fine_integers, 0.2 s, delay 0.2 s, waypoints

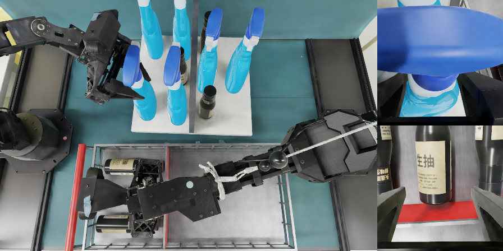R -155 114 135, 2 24 -97, 100 -5 0, 63. L 87 117 229, -21 -74 -64, -97 22 7, 45. Camera -140 5 688, 28 1 -96, 0 -100 0
-15474,11425,13530,-21427,-20453,-2714,6342,8722,11704,22933,14951,-18057,6211,4465

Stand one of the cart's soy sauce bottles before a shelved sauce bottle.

-15959,12529,12829,-21250,-20312,-2989,6420,8615,11799,22626,14958,-18141,6134,81
